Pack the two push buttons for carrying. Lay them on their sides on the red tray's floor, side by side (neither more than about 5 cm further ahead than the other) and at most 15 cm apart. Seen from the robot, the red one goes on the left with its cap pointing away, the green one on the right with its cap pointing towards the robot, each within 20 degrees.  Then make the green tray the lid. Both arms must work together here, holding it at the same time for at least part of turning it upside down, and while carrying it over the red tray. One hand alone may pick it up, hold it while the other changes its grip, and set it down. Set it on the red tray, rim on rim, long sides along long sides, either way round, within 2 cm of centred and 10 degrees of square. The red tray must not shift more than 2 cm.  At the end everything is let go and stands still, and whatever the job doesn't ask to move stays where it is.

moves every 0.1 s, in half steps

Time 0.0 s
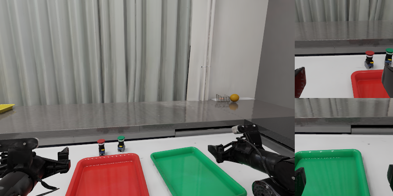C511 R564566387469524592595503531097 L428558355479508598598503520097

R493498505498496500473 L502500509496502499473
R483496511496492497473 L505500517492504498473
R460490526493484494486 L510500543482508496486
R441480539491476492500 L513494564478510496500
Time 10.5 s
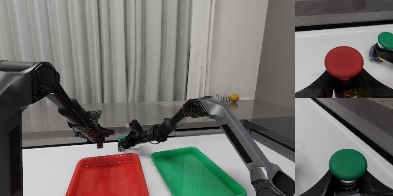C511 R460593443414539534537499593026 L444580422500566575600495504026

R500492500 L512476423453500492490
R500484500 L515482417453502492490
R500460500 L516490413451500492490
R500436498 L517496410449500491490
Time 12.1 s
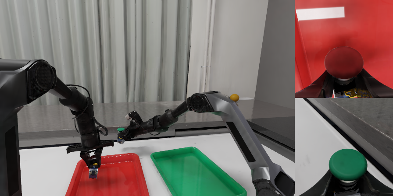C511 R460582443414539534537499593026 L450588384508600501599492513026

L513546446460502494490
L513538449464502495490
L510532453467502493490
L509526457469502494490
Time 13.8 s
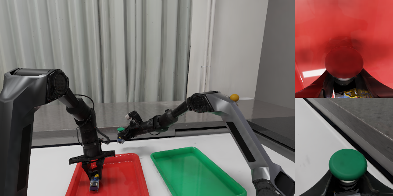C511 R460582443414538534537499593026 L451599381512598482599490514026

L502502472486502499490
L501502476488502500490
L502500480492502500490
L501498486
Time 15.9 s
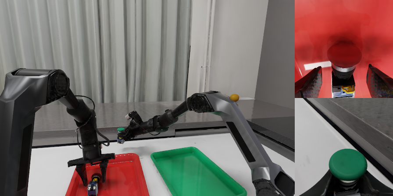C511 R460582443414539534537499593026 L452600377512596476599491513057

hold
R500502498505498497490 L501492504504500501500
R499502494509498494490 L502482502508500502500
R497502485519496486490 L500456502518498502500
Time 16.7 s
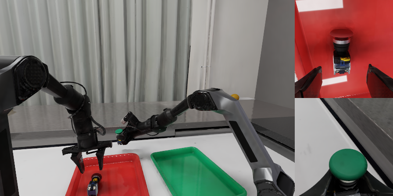C511 R459582437419544538529474592026 L450584375510599496599490510057

R498498481529494477490 L471464474531506510500
R499496477532492476490 L458472467536508514500
R499496484524494481490 L464484478528506512500
R498494479527492479490 L455490479532506515500
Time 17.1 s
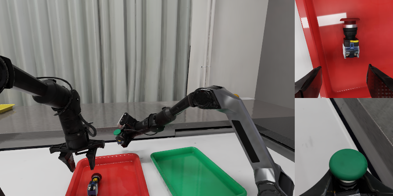C511 R458581433422547542521458588026 L446578367505599511600494505057

R497494475530490475490 L446494475535508517500
R498492469535488468490 L436494466543510521500
R497490465536486465490 L436494466544510523500
R499490463536484463490 L439496471544510525500
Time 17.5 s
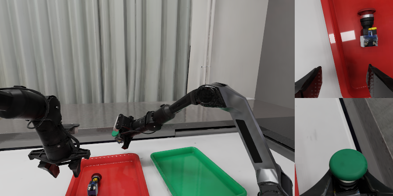C511 R457580428427551545510442581026 L439576359499596528600501501057

R502492462534482462490 L444496474543508527500
R502494460532482462490 L455498489534506523500
R505496458530480461490 L465498501527504518500
R505500454531478457490 L476496516518504512500
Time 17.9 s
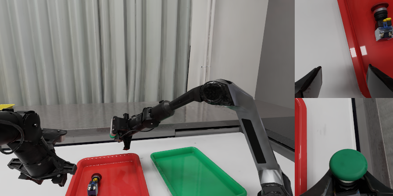C511 R457577420433557548488429569026 L432576351490588546599512499057

R508502453530476455490 L485496523512504509500
R510506451526474454490 L492494527509502506500
R513508449521474455490 L494494527507500504500
R513510449521472455490 L492494527507500504500
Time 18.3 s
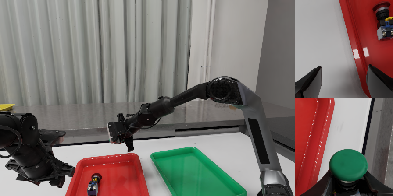C511 R459578409441566546462427557026 L431576351489588547599513498057

R511510447521470457490 L492496529507500504500
R511512447519468457490 L493496525507500504500
R511512447517468457490 L494496519505500503500
R513516449515466456490 L496496511
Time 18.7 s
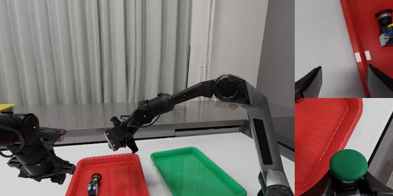C511 R461580398449575541438434543026 L431576353488586549599515499057

R514518450515466456490 L499498506
R516522450513464458490
R519524449511464457490
R518528451511464455490
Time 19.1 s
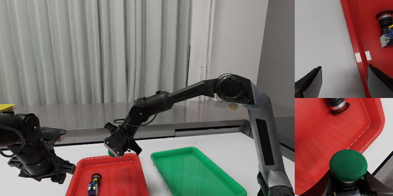C511 R464582387457583535419447527026 L430576354488586550599515499057

R520532451511464455490
R522538453509462455490
R524546454508462453490
R526554454506462450490
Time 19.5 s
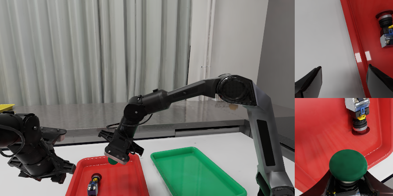C511 R467584377466590529408462508026 L430576354488586550599515499057

R528562455506464450490
R529568461506466452490
R528572465505468454490
R526558485506478462490
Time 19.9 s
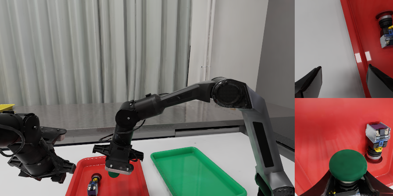C511 R469590368477594523403479490026 L430576354488586550599515499057

R523560497506486471490
R522562504507492477490
R521560508506496479490
R522562511506496481490
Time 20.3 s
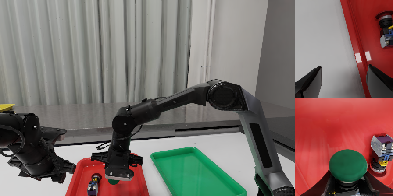C511 R469595366480595522402482487026 L430576354488586550599515499057

R524560513508496481490
R524558513508498481490
R523556515508498483490
R523552515508498483490
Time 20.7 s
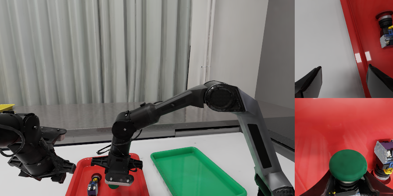C511 R469598365480595522402483487026 L430576354488586550599515499057

R523552515508498483490
R523552515508498481490
R525548515508498481490
R525542515508496483490
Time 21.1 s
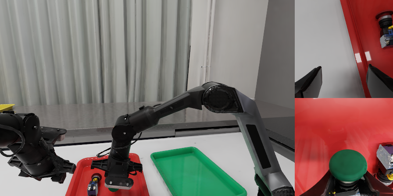C511 R469601365480596522402483487026 L430576354488586550599515499057

R525538515508496483490
R525536515508496483490
R525534515508498483490
R525534515508498481490
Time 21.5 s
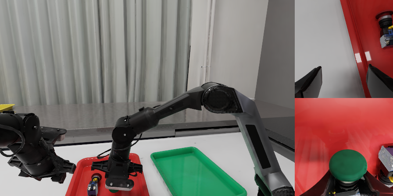C511 R469602366481595523402483486026 L430576354488586550599515499057

R524530513505498485490
R518518510504500489490
R513508505502500492490
R506502501
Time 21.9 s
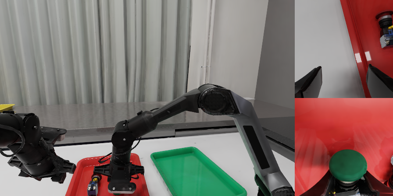C511 R472605367486596525402490485026 L430576354488586550599515499057

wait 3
R498496502
R498498502
hold
hold
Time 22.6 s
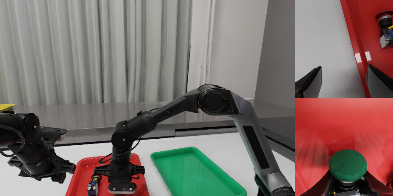C511 R473606367487596525402491485026 L430576354488586550599515499057

R498498500500500502533 L500500500500500500472
R498498500500500502533 L500500500500500500472
R498500500500500500526 L500500500500500500485
R498500500500500500506
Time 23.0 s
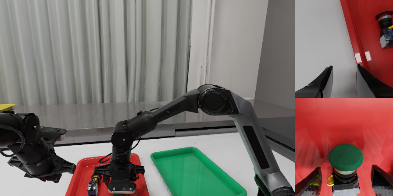C511 R472605367487596525402490485057 L430576354488586550599515499030

hold
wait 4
R502488500
R502476500
R506450501500502502500
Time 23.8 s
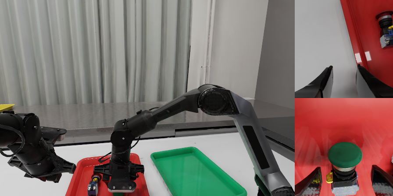C511 R472604367487596525402491484057 L430576354488586550599515499030

R508424502501506506500
R520418510501514516500
R533426519499522524500
R547444528498532530500
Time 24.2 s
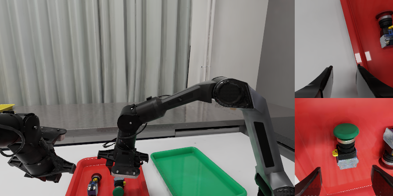C511 R476592369482595526402484491057 L430576354488586550599515499030

R552458533499536535500
R552462535500538539500
R550462537502536541500
R549462539501536543500
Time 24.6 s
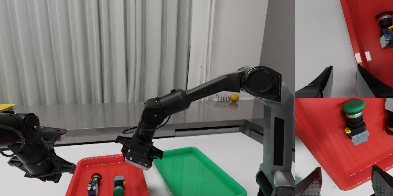C511 R483586374472591531406468509057 L430576354488586550599515499030

R547462538501534543500
R546464536499534543500
R546466536499532545500
R544466536499532545500 L512500502497502495500
